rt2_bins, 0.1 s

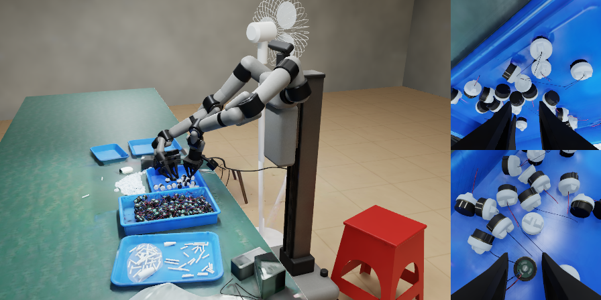R 457 -139 17, -34 63 -70, 88 48 0, 31. L 405 -35 66, 14 -21 -97, 66 75 -7, 25. Camera 890 1690 836, -33 -88 -34, -94 35 0

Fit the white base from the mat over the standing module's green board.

0 129 126 130 127 127 128 167 130 127 127 135 134 139 181
